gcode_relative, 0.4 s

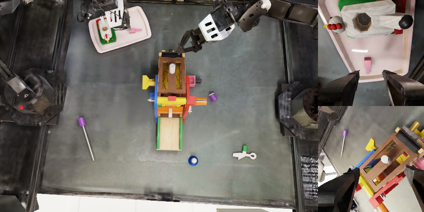R 100 -30 257, -8 64 -76, 60 -59 -55, 62. L 288 171 56, 7 -25 -97, 98 19 3, 42. Camera -225 26 863, 25 2 -97, 5 -100 0

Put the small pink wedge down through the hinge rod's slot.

T1 G91 G1 X0.0 Y0.0 Z0.0 A0.0 B0.0 C0.0 S62.8
T2 G91 G1 X0.7 Y-2.6 Z-14.4 A0.0 B0.0 C0.0 S41.9
